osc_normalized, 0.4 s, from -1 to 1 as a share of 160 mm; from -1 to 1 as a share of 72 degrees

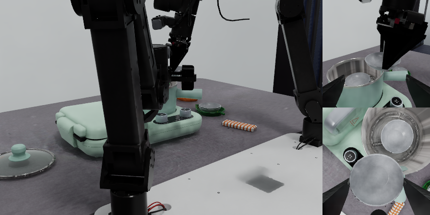R 303 -61 204, 18 12 -98, 69 -72 4, 78. L 258 16 197, 69 -72 0, -72 -69 0, 87. Camera -440 593 361, 75 -61 -27, -63 -78 0

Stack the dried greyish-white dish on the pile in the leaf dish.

[0.071, -0.271, -0.034, 0.000, 0.001, 0.001, -0.48, -0.055, 0.053, 0.009, 0.000, 0.000, 0.000, -1.00]
